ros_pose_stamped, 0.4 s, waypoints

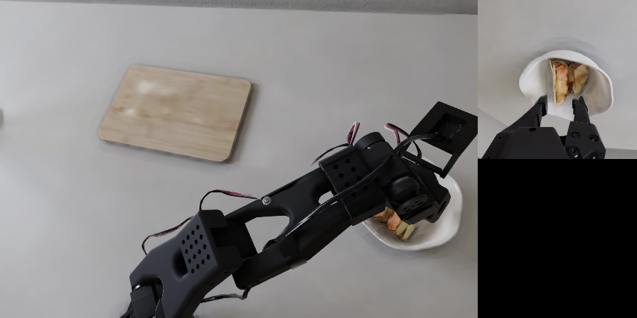R 215 -248 75, 27 -37 -89, 44 87 -23, 30. Camera 27 -158 488, 40 25 -88, 30 -94 -13
pose: {position: {x: 0.2149, y: -0.2481, z: 0.0750}, orientation: {x: 0.202, y: 0.951, z: -0.157, w: 0.173}}
gripper: {position: 0.0301}

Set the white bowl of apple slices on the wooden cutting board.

pose: {position: {x: 0.2147, y: -0.2487, z: 0.0851}, orientation: {x: 0.201, y: 0.948, z: -0.164, w: 0.183}}
gripper: {position: 0.0313}
